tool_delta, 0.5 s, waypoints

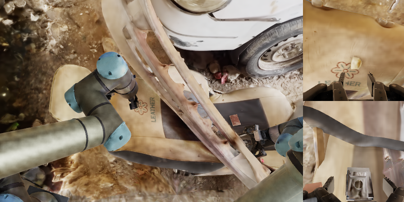R 438 1027 260, -48 88 -1, -6 -2 100, 87. L -66 779 391, 14 97 18, -23 -14 96, 42. Camera 1259, 0 90 44, 100 0 0

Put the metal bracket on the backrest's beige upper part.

R500500500500500500426 L500500500500500500501
